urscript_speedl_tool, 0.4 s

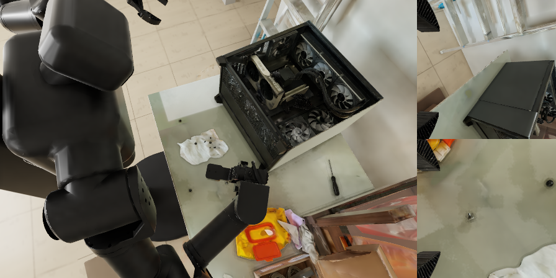R 112 891 171, -3 100 7, 18 -7 98, 105. L -180 694 855, 80 58 -14, -18 1 -98, 105. Camera 952, 0 92 38, 100 0 0

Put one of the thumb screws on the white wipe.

speedl(in_tool([0.069, 0.027, 0.045, 0.16, -0.07, -0.68]), a=5) # right
rq_move(0) # right
speedl(in_tool([0.000, 0.000, 0.000, 0.00, 0.00, 0.00]), a=5) # left
rq_move(0) # left
